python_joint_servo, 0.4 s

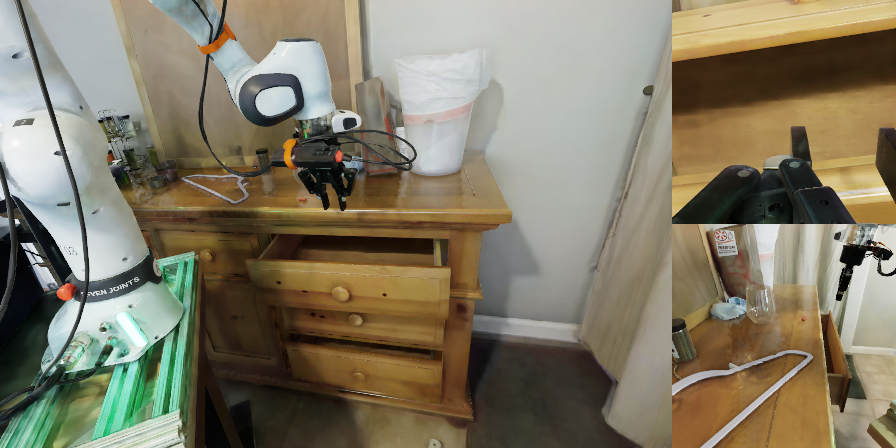R joints 9 -5 3 -155 11 159 -44, 429 95 44, 12 11 -99, -73 68 -1, 39. Camera 230 -579 348, 25 86 -45, 94 -33 -11
arm.servo_j([0.165, -0.094, 0.045, -2.713, 0.197, 2.768, -0.773])
arm.gripper.move(0.039)

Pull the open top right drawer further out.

arm.servo_j([0.159, 0.160, 0.044, -2.605, 0.482, 2.894, -1.226])
arm.gripper.move(0.034)
